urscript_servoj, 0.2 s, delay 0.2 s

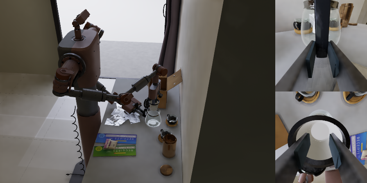R joints 161 -108 -129 -43 33 109 58, 498 -3 197, 0 0 -100, -27 -96 0, 31. L joints -61 -108 109 -84 65 -21 -34, 411 55 42, 80 -57 -17, -58 -82 1, 19. Camera 534 -1562 1356, -8 82 -56, 99 10 0
servoj([2.8152, -1.8892, -2.2540, -0.7562, 0.5845, 1.9011, 1.0072]) # right
rq_move(152) # right
servoj([-1.0716, -1.8767, 1.9095, -1.4721, 1.1297, -0.3593, -0.5943]) # left
rq_move(194) # left

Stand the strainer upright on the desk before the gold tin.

servoj([2.7537, -1.7374, -2.2538, -0.9567, 0.6290, 1.9852, 0.9025]) # right
rq_move(127) # right
servoj([-1.0693, -1.8737, 1.9133, -1.4772, 1.1307, -0.3589, -0.5983]) # left
rq_move(145) # left
